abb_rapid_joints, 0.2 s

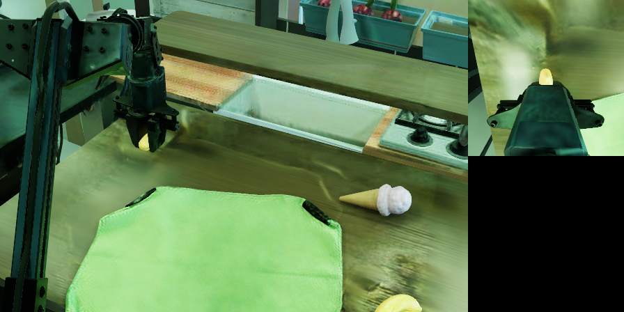R joints 24 43 -24 0 70 19, 406 180 37, 2 0 -100, 7 -100 0, 18. Camera -200 -296 515, 73 41 -55, 49 -87 0
MoveAbsJ [23.9,43.3,-24.1,0.4,70.1,18.7], vmax, fine, tool0;
g_MoveTo 18.0;

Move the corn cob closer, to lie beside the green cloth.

MoveAbsJ [21.7,42.6,-20.3,0.5,66.6,20.5], vmax, fine, tool0;
g_MoveTo 0.0;
